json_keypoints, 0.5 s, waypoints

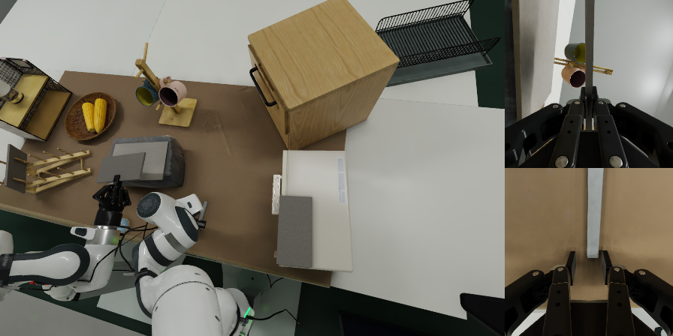R 284 -214 18, -3 0 -100, -2 -100 0, 34. L 373 28 215, 99 17 -1, -2 20 98, 9. Camera 255 -583 921, 30 20 -93, 20 -97 -15
{"right": {"points": [288.5, -213.2, 138.3, 285.1, -186.5, 18.2, 283.8, -240.7, 18.5]}, "left": {"points": [255.1, 7.8, 215.9, 373.0, 31.3, 228.9, 373.7, 25.4, 200.3]}}

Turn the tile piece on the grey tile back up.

{"right": {"points": [287.0, -218.1, 137.1, 287.9, -191.2, 17.1, 285.6, -245.3, 17.2]}, "left": {"points": [253.8, 0.4, 153.2, 371.7, 22.7, 164.1, 371.8, 22.5, 143.8]}}
